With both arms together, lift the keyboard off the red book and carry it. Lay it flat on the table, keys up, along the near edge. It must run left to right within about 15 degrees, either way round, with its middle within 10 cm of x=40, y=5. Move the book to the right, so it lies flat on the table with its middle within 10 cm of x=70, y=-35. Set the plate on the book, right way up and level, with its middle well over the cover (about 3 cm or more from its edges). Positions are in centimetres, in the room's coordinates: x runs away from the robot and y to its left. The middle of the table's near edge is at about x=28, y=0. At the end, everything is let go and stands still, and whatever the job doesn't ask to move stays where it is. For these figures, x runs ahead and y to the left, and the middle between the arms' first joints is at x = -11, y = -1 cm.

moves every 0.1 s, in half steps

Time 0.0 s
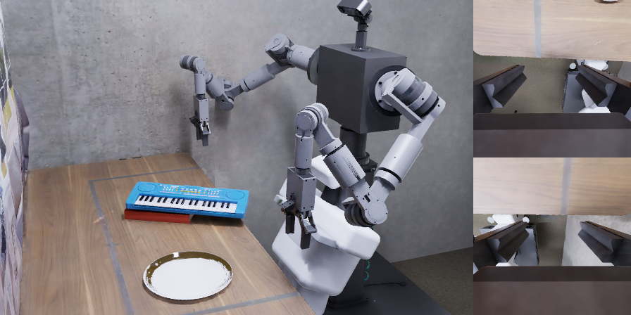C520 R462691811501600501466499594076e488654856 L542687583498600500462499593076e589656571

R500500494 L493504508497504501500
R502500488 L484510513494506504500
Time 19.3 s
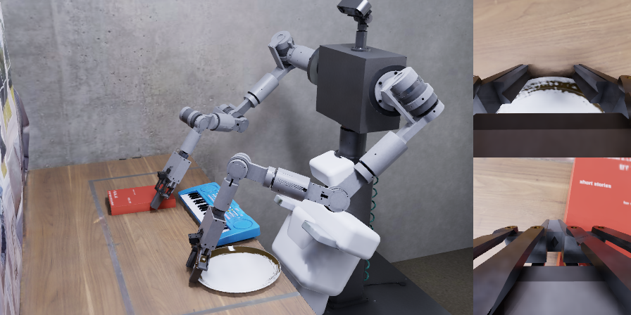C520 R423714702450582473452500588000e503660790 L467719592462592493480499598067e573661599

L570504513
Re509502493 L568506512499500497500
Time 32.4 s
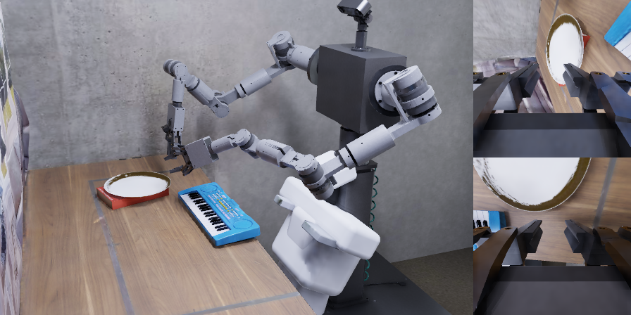C520 R433690770487599494458500591036e483651816 L436680718423546545539589477039e553644621

hold
hold
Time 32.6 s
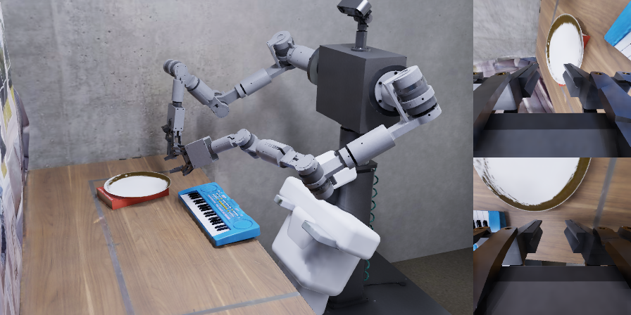C520 R433690770487599494458500591036e483651816 L436680718423546545539589477039e553644621

hold
hold
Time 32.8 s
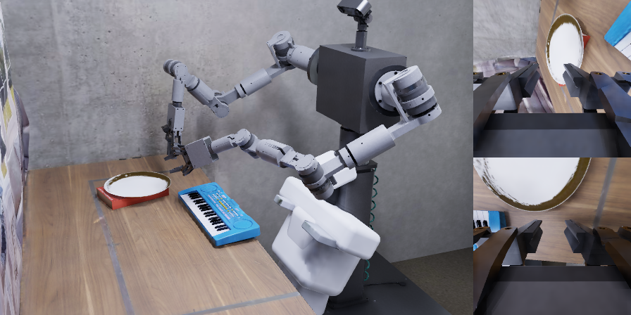C520 R433690770487599494458500591036e483651816 L436680718423546545539589477039e553644621

hold
hold
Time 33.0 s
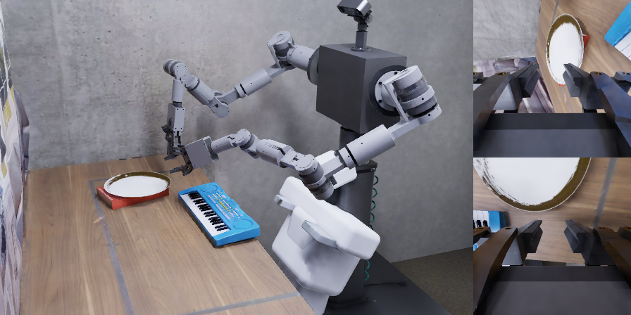C520 R433690770487599494458500591036e483651816 L436680718423546545539589477039e553644621

done
